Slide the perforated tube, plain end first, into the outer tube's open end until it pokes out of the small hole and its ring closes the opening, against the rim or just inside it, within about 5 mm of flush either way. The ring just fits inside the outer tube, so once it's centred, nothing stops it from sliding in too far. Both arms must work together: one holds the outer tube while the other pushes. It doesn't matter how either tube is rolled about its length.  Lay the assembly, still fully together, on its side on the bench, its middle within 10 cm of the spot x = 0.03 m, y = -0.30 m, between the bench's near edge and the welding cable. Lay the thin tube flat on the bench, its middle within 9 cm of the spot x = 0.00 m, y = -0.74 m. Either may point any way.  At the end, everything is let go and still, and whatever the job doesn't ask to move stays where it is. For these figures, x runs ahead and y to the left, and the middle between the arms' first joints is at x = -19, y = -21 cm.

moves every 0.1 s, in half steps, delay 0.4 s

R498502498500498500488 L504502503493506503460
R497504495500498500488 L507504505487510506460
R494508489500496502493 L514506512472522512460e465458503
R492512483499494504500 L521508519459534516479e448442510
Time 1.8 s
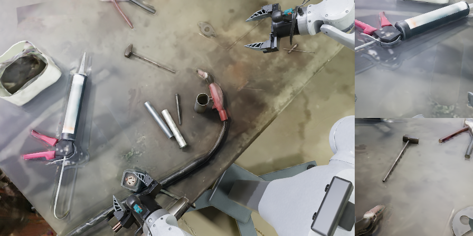C578 R553710362419558510511498599082e669675311 L461713248439560552564498577083e517703144

R490518474499490504500 L523510522448546521492
R487522468497488504500 L528512528444552522500
R482526461497486504500 L521510519439558527500e431296528
R478530456497482506500 L526514518431566528500e444274552
R477534450497480508500 L524518514423578531500e458254575
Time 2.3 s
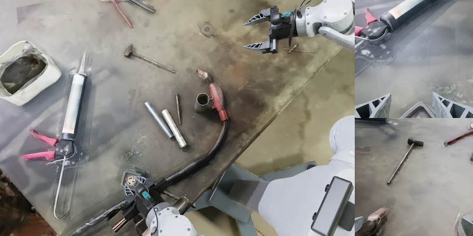C578 R551711360417556507508499600071e668675311 L466715251445567549578520560030e511694146

R477538450497480508500 L523520510414588534500e474258595
R476540448497480508500 L516522498409594537500e494260610
R476538448497480508500 L506522487409596539500e518270624
R476538446497480508500 L502518486416594536500e537296629
R476538446497480510500 L501514490425592531500e549336629
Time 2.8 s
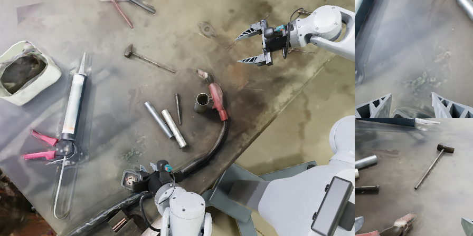C578 R546718350414550494494500600071e667674313 L477719262457576548590542514030e499665155

R476538448497480510500 L508512501436588523500e547386616
R476540448497480508500 L514510516454576513500
R475536452499482508500 L526514526463572505500
R479534454499482508500 L526514526465574503500
R482528461499484508500 L528516528467576501500
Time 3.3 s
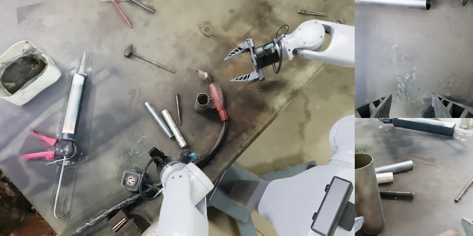C578 R540726336412541478476502597071e662674320 L484724266470591529555541428030e500628179

R483526467499488506500 L528518528470576499500
R486520474499490504500 L532518529473576494500
R489516476497492504500 L532518529475576492500
R494510487 L532518531479576491500
R497510491500496500500 L534518529480578487500
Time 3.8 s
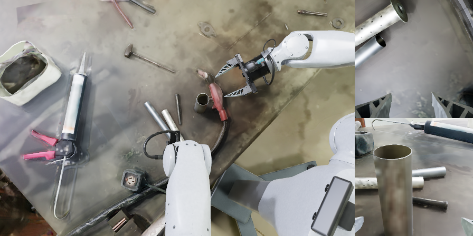C578 R534734325413534464462500592071e654672328 L492728272482597514490513401030e506621199

R499504496 L530516529484568487500e484542536
R498504498 L528516527488560488500e481544530
L523512520494540489500
L514508514497524491500
L505504507499512496500
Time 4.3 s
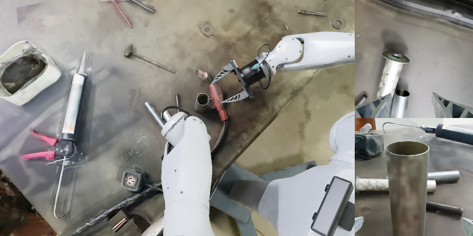C578 R532737321414531459457500590071e649671332 L500732278496600500427498432030e506626211

L504502503
hold
hold
R491502495 L502514502
R483502489 L502528502500498500500
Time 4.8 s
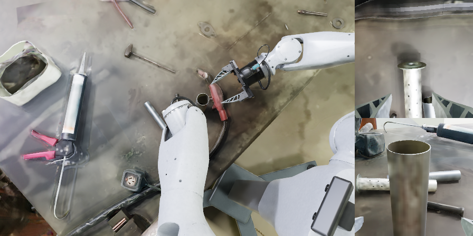C578 R532737321414531459457500590071e648671333 L504735281502600496411500454030e503633215

R465506475 L500560500500494500500
R449508462 L498584498500494500500
R448512458 L503586494
R455514463 L503572494
R466514473 L503558494
R474512482 L505550493
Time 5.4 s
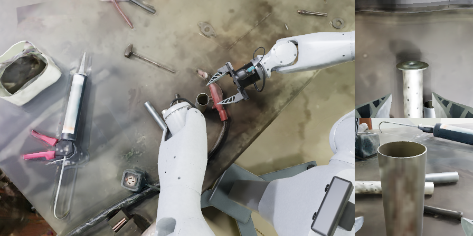C578 R527738320413531461459499591071e643670336 L503742282502600497412500452030e502637217

R487508490 L507528491
R497502493 L508510487
L505502491
L499500496
hold
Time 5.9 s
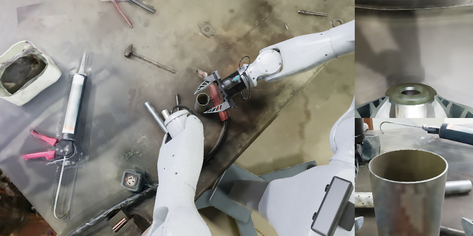C578 R518740313414531459457500590071e630668342 L504758281502600496413500451030e499646220

hold
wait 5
R500500500500500500460 L500500500500498500471
R500500500500500500460 L500500500500498500471
R500500500500500500460 L500500500500500500478
R500500500500500500460 L500500500500500500478
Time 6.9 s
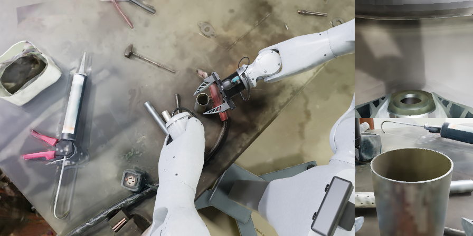C578 R517741313414531459457500590071e630668342 L505759280503600496413500451030e499647220

R500500500500500500460 L500500500500500500478
R500500500500500500460
R500486500 L500490500
R500474500 L500482500
R470452499517492507490 L500460500
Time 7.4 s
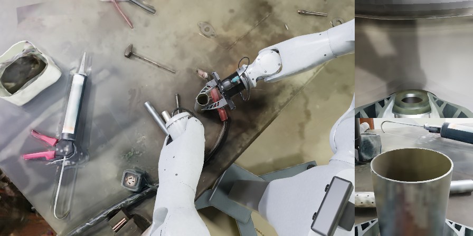C578 R517741313414531459457500590040e630668342 L505759280503600496413500451023e499646220

R441442499533484511490 L502442500500498498490
R422448496552470516490 L506432503510484487490
R418466494566462520490 L508434503520470477490
R414474495570458521490 L510442501526464474490
R418476492568454520490 L514448500528464472490
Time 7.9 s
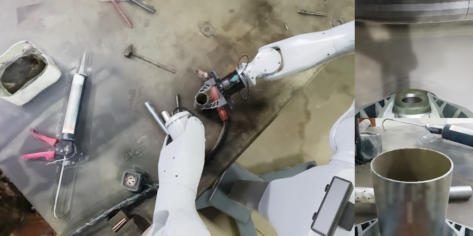C578 R515736313415534459454493589040e630667341 L505753279503600496413501451023e499644217

R418474492567452522490 L521452497528464472490
R418476492565450522490 L518452499530464474490
R416476491561448523490 L523452497532466478490
R416476491559446523490 L523452497534466479490
R418476492557444525490 L523452497535466481490
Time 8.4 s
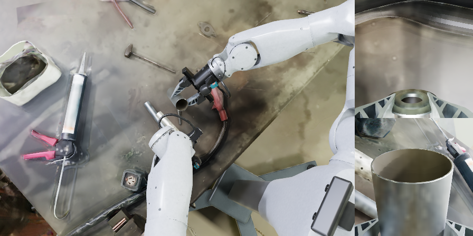C578 R498730312424545454435446554040e613661345 L508740279520597515429525434023e496638202

R419478490557442525490 L521454497535466483490
R415480489553442524490 L516454498528474488490
R411478487549440526490 L510454503524480491490
R427482459534456517490 L485466518513490496490
R444486429521474511490 L468482527
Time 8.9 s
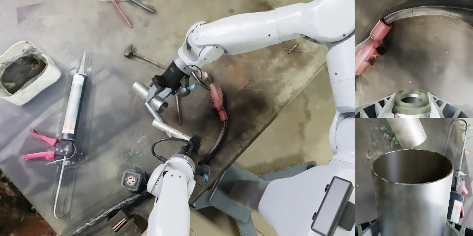C578 R477724311438559449445421475040e587654340 L513727280527580554464560429023e494641176

R474492431509486505490 L464492527e491508519
R493496452 L477498517e492510511
R501498478 L491500509
R499496492 L497500506
R498496500
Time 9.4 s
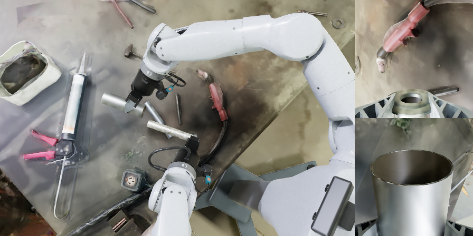C578 R460721303448567448475429434040e568653331 L510719283524571566475570433023e496643168

R498496500
R498496500
R498496500
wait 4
L487500506
L474500512
L438500525
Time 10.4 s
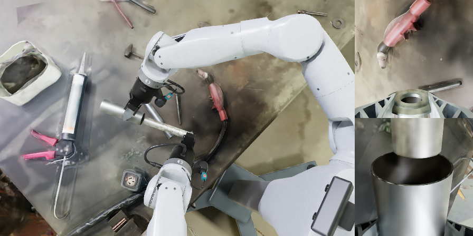C578 R460720298448567447476429433040e567652330 L508719285524571566475570433023e495644170

L410500535
L393502539
L395502539
L423502527
L451500517e493516521
L481500507e495514507
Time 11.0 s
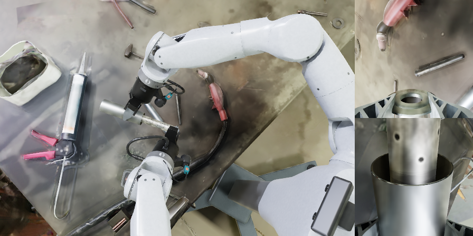C578 R460720298448567447476429433040e567652330 L494719290524571566475571434023e493645175

L493502503
hold
hold
hold
hold
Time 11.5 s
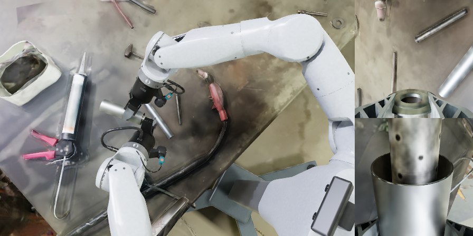C578 R460720298448567447476429433040e567652330 L480719295524571567476571434023e491648182

L488500502
L479498507
L477498507
L483500506
L487500504
L493500505
L493500503
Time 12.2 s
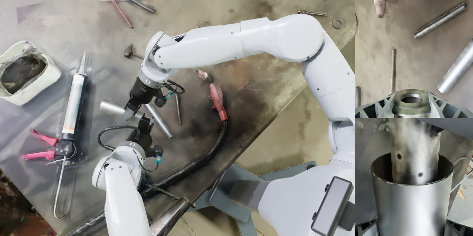C578 R460720298448567447476429433040e567652330 L478719296524571566475570434023e491648184

L493500503
L495500503
hold
hold
hold
